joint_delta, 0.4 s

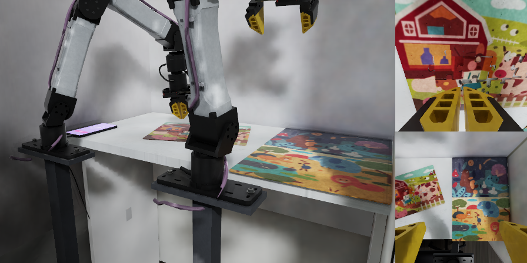R joints -13 77 98 -84 -6 -12, 274 -275 309, 48 0 -88, 0 -100 0, 94. L joints -27 111 81 -54 2 -49, 335 50 58, 8 -8 -99, 36 -93 10, 4. Camera -493 -505 260, 83 50 -25, 51 -86 0

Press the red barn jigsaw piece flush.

L505535485522496496499
